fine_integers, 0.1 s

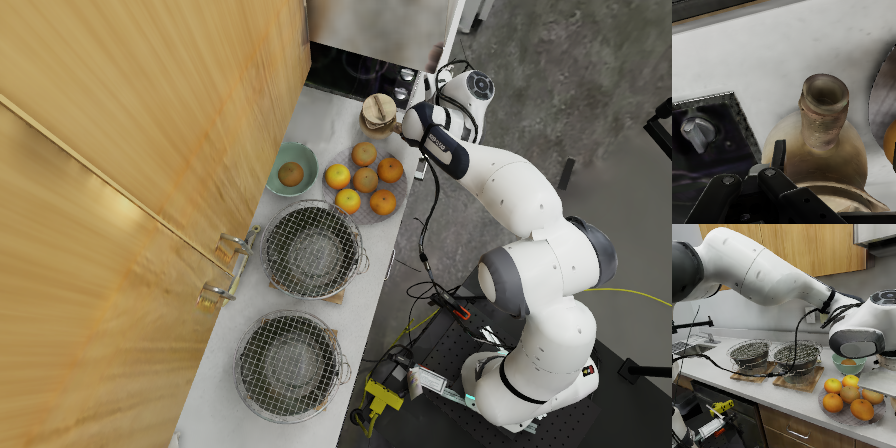R 599 -386 316, 35 3 -94, -16 99 -3, 71. Camera 353 220 1510, 18 -20 -96, -76 -65 0
59875,-38642,31604,-2281,27765,-49,7057

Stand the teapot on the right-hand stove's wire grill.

60673,-39173,31267,-2466,27538,208,7031
